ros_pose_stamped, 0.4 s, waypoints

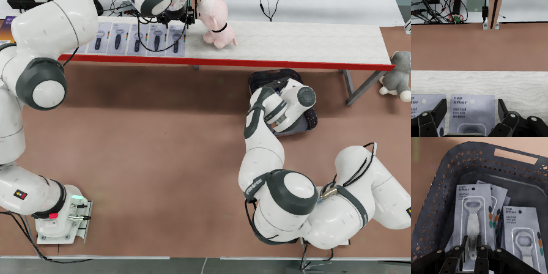R 442 -348 45, 44 7 -90, 35 -93 10, 18. L 657 75 300, 31 0 -95, -1 -100 0, 80. Camera -165 -25 1075, 40 -2 -92, 0 -100 2
right_pose: {position: {x: 0.4420, y: -0.3475, z: 0.0453}, orientation: {x: 0.956, y: 0.186, z: 0.228, w: 0.008}}
right_gripper: {position: 0.0175}
left_pose: {position: {x: 0.6565, y: 0.0750, z: 0.2997}, orientation: {x: 0.987, y: -0.006, z: 0.158, w: 0.001}}
left_gripper: {position: 0.0797}

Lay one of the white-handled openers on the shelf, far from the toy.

right_pose: {position: {x: 0.4077, y: -0.3792, z: 0.0980}, orientation: {x: 0.958, y: 0.175, z: 0.228, w: -0.001}}
right_gripper: {position: 0.0000}
left_pose: {position: {x: 0.6565, y: 0.0736, z: 0.3062}, orientation: {x: 0.987, y: -0.006, z: 0.158, w: 0.001}}
left_gripper: {position: 0.0787}
